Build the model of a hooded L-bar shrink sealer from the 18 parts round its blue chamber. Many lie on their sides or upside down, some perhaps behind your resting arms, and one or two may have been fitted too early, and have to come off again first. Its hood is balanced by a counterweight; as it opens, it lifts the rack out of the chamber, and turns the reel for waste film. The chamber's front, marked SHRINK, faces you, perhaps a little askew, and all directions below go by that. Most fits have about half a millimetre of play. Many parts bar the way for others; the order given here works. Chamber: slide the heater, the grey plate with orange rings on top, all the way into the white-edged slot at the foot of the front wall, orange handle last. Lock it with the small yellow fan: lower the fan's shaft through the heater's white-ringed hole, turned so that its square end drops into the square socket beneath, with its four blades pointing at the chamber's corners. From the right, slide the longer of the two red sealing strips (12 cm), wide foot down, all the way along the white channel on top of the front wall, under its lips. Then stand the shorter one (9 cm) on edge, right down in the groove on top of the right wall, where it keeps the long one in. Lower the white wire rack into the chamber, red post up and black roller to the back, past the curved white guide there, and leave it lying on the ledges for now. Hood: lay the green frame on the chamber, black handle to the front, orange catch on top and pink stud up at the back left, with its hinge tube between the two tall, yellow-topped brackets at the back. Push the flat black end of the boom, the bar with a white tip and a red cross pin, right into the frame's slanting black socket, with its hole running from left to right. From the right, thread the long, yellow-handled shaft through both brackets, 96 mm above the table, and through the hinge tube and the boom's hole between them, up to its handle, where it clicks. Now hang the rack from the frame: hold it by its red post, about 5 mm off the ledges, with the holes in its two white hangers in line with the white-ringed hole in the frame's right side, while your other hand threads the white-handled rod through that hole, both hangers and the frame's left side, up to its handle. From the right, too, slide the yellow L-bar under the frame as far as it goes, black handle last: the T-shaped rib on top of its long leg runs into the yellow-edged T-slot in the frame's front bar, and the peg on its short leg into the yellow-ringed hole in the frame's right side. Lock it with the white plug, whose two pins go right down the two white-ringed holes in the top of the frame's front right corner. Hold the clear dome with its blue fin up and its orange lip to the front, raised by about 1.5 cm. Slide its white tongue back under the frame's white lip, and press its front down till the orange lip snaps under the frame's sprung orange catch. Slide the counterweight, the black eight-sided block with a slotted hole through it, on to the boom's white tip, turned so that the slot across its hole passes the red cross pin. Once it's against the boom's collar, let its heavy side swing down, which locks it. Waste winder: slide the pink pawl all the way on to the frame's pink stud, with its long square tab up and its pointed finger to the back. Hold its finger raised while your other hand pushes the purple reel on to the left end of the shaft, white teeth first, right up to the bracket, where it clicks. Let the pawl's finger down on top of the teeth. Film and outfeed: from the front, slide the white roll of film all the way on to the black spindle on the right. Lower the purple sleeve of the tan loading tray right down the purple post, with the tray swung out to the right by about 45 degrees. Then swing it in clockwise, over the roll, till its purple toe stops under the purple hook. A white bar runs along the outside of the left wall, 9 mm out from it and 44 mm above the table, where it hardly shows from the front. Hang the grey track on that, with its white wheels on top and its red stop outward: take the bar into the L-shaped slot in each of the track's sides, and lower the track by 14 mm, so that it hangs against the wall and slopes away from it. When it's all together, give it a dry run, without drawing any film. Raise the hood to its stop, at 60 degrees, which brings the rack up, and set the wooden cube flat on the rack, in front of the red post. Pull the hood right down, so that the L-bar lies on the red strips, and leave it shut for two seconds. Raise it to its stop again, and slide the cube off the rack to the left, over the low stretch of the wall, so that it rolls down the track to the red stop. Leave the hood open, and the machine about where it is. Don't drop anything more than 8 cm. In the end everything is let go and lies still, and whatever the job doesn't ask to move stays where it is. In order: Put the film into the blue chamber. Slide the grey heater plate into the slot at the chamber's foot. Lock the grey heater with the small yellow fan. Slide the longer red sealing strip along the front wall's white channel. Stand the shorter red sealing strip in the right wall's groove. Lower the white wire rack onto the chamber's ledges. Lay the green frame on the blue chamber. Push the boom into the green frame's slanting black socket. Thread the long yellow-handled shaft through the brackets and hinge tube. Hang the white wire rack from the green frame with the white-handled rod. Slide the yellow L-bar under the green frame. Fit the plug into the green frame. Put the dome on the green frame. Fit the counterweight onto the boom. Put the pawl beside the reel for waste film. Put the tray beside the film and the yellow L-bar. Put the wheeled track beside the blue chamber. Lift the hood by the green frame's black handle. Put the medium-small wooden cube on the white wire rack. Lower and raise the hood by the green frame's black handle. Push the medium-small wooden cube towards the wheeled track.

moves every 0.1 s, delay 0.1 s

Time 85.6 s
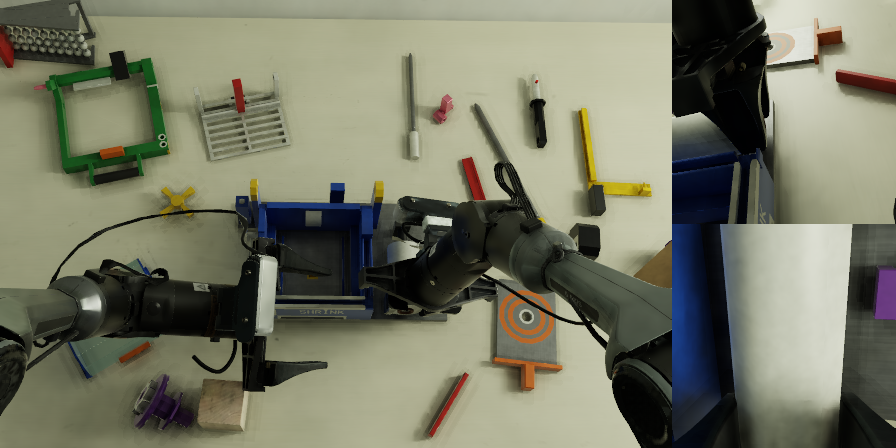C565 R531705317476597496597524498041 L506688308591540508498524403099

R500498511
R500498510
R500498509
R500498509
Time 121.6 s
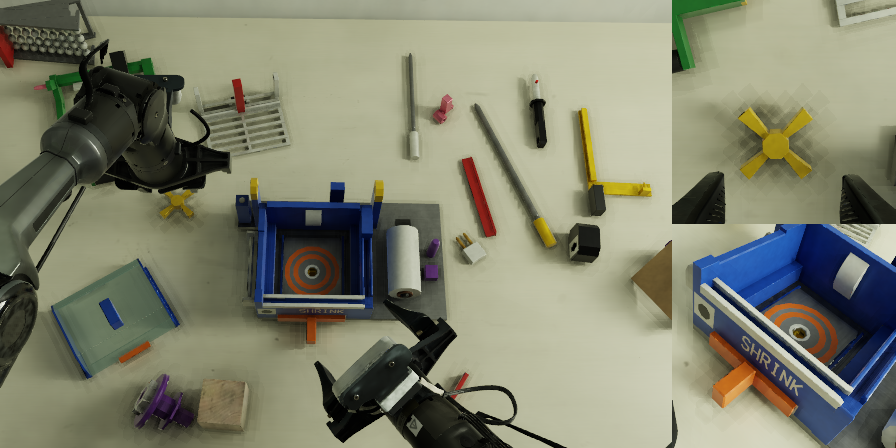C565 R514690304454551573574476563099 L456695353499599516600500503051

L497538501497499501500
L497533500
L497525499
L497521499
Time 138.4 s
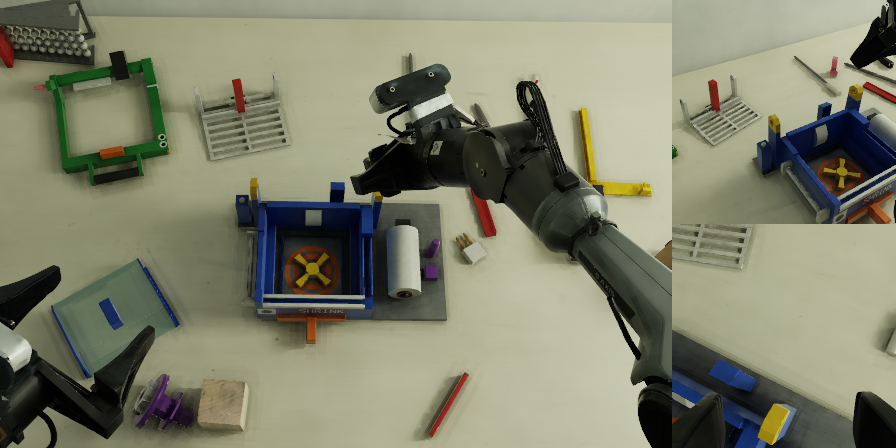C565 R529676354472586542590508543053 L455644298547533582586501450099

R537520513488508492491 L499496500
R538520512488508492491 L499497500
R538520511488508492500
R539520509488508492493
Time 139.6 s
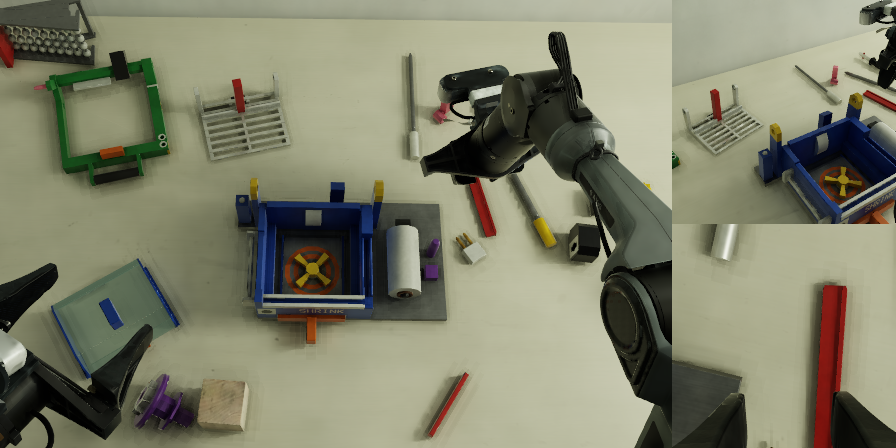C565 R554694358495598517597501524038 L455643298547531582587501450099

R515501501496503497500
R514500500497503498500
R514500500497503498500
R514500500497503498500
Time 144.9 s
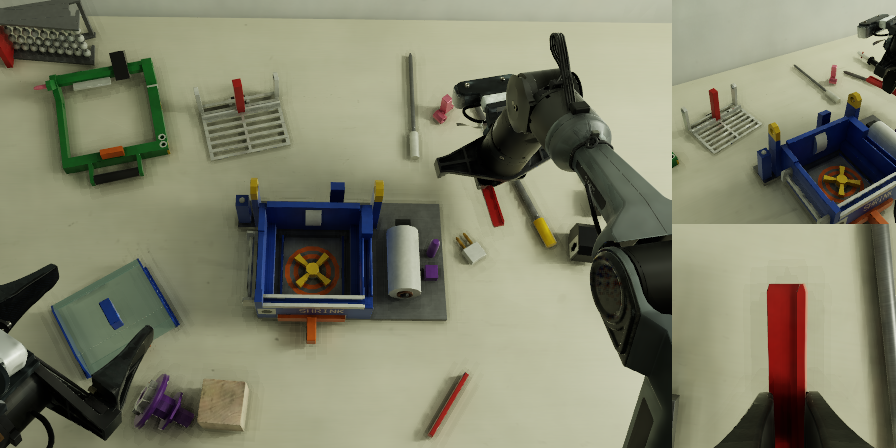C565 R560700360499599511598499519015 L455643298548531582586501450099

R500497500
hold
hold
hold
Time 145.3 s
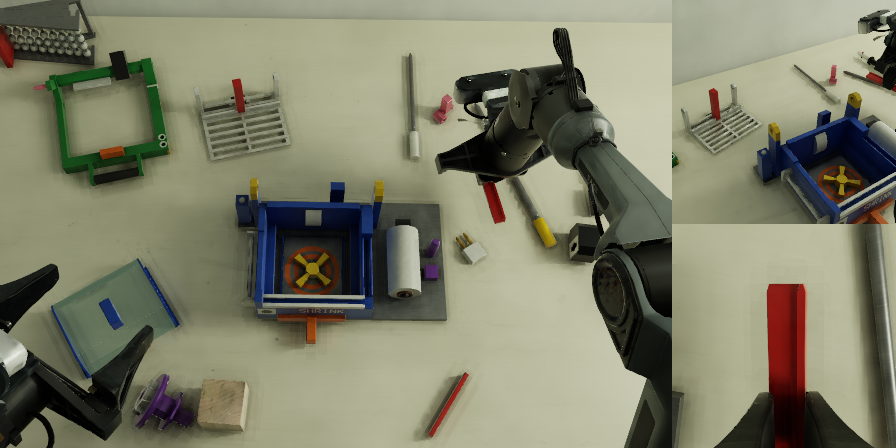C565 R560699360499599512598499519015 L456643298548531582586500450099

R490495499501501504490 L505498504497501498500
R481490497503502508490 L510497507495503497500
R470483494504503512490 L516496510491504495493
R462480490504503515490 L520496512488505494493
R461481492505504516490 L520497512487505493500
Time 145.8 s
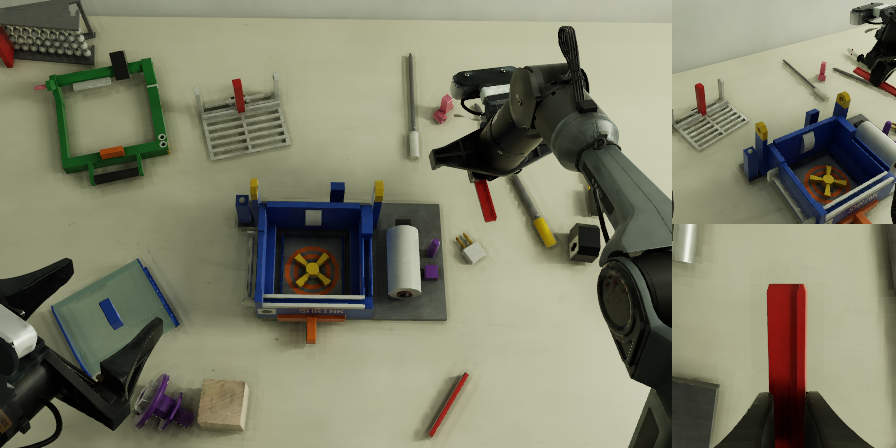C565 R552693358488598515598509516015 L460643301552537577584491447093

R461480492505505517490 L522499513487505493481
R462479491505505517490 L524500514486505493481
R465479491505505516490 L523500514487504493490
R465477491505506517490 L525500514486504493480
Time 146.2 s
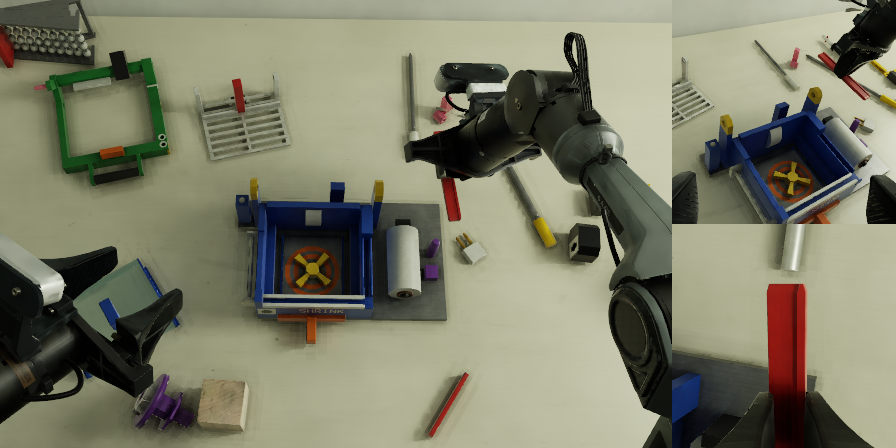C565 R541687356474594520596524513015 L466643305557543570581478446074

R465475490505506517490 L527501515485504492481
R469477491504506516490 L525502514486503493491
R470475490504507516490 L526503515486503492480
R470473489504507517490 L528504517485503491480
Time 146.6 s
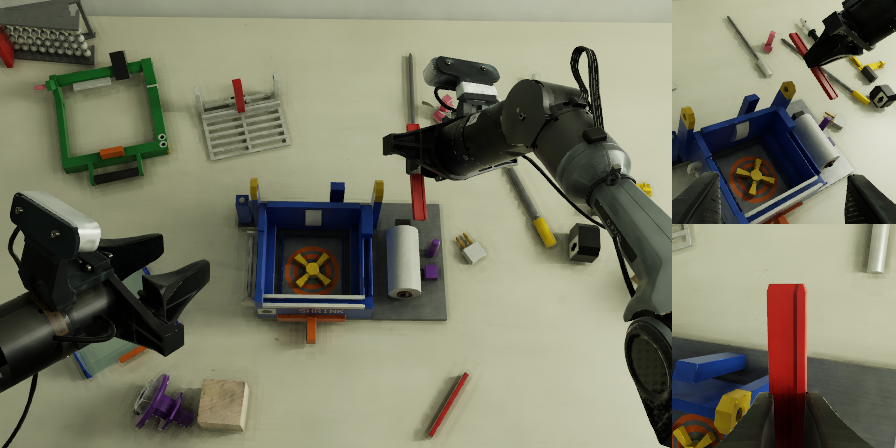C565 R531678352460588526592539510015 L474644310563549561578464448046

R474476490503507516490 L527504516486503492490
R475474489503508517490 L529505517486504492485
R475472488503508518490 L531507518485504491486
R479475490502507515490 L528505516487503492493
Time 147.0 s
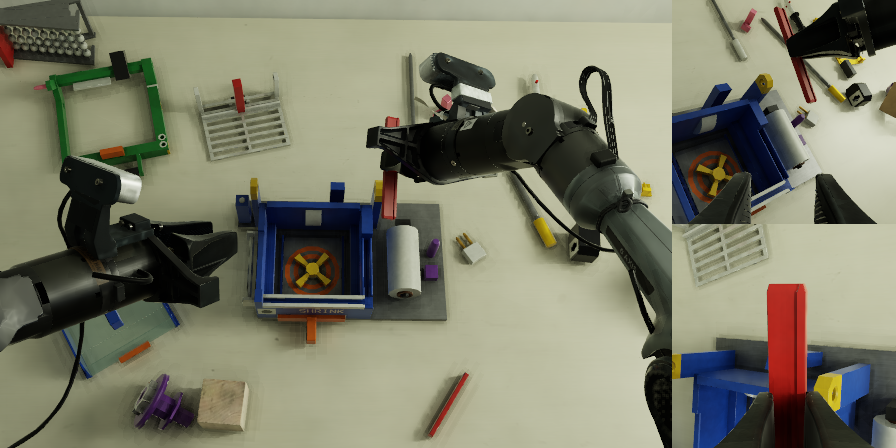C565 R521668347445577533582557504015 L483647318569553549572447456023

R481474489502508516490 L529507517487503492500
R484475489502508515490 L528508517487503492500
R485477489501508515490 L528509517488503491500
R490485495501506510490 L524508513490502492500
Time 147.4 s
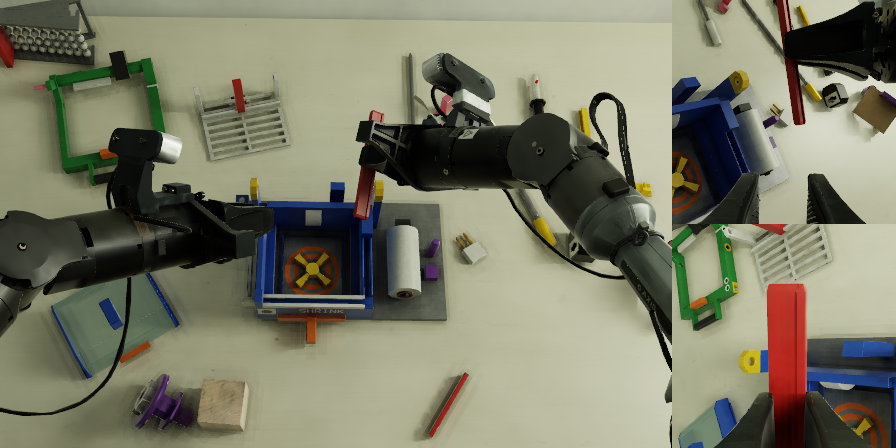C565 R516660344437568538574568501015 L490650324573553542568437463023

R496494499500504505490 L521507510492502494500
R500501502500503502490 L518505508493502495500
R501503502 L515504506495503496500
R501503502 L513503504496503497500
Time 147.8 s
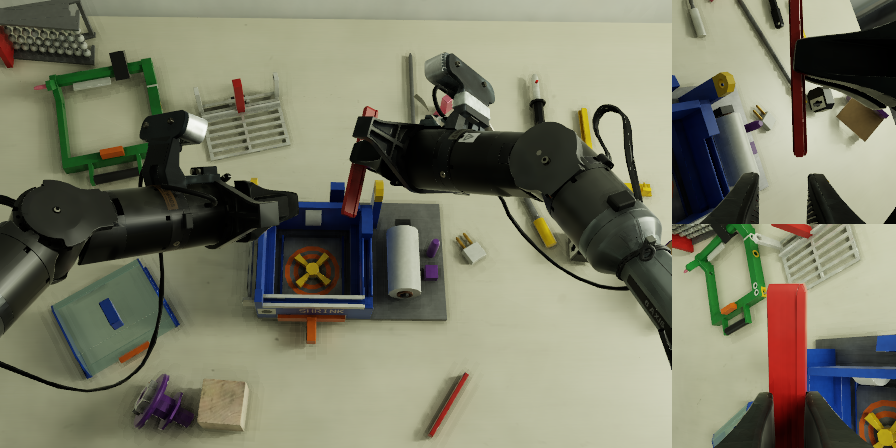C565 R515658343435565540571571500015 L495653327576552538564430469023

R501503502 L512503503496502497500
R501502501 L511502503497502497500
L511502502496502497500
L511502502497503497500
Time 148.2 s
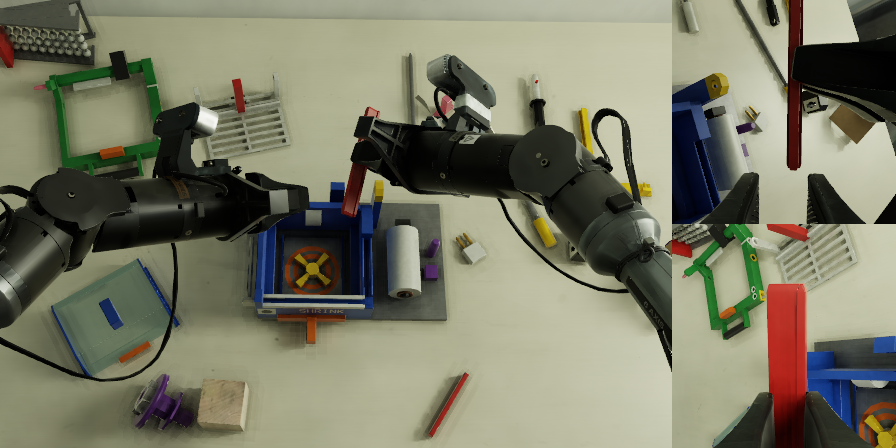C565 R515659343436565541570571498015 L497654329578552536562427471023

L509501500498503498500
L507500499
L505500498
L505499497
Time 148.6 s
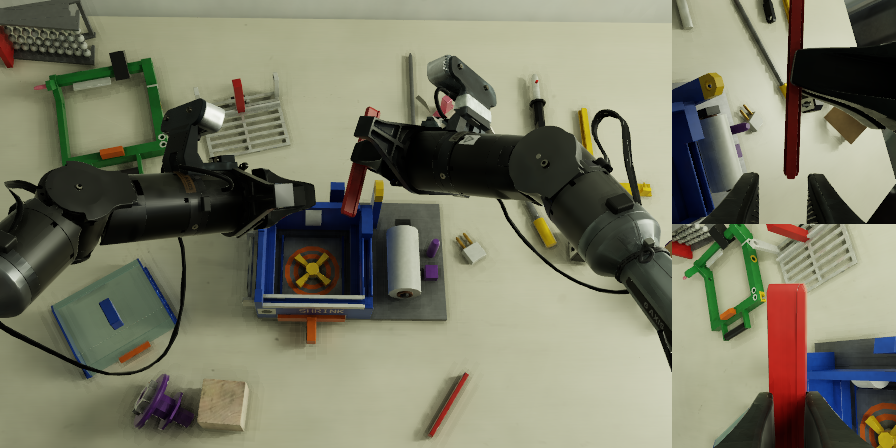C565 R515659343436565541570571498015 L499654330578551535561426472023

L504499497
L504500497
L504500498
L503500498
L502499499
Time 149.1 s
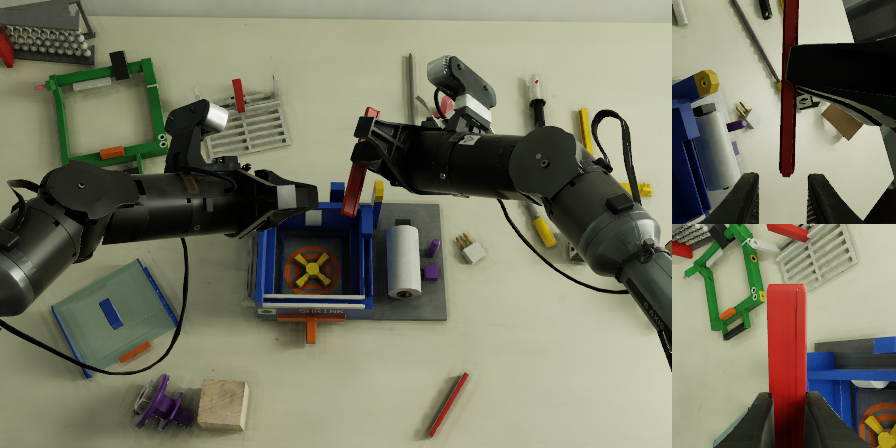C565 R515659343436565541570571498015 L500654329579551533560425471023

hold
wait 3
L504503502
L509506505
L514510507
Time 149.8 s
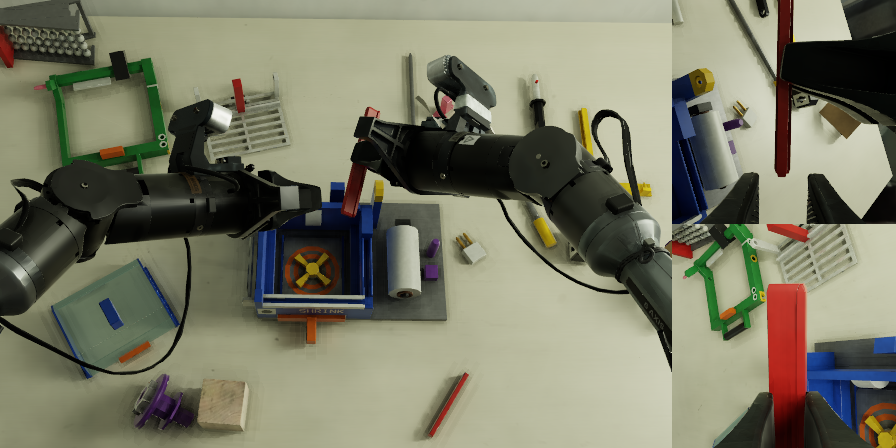C565 R515659343436565541570571498015 L501655329580551532559425471023

L514510509
L513509510
L508506508
L507505507
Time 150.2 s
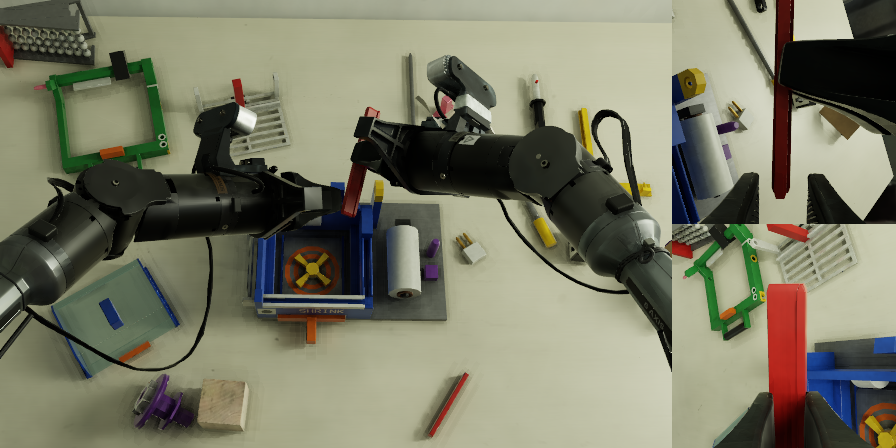C565 R515659343436565541570571498015 L506658331580551532559425471023

L506504506
L506505507
L504504506
L504504506501499500500
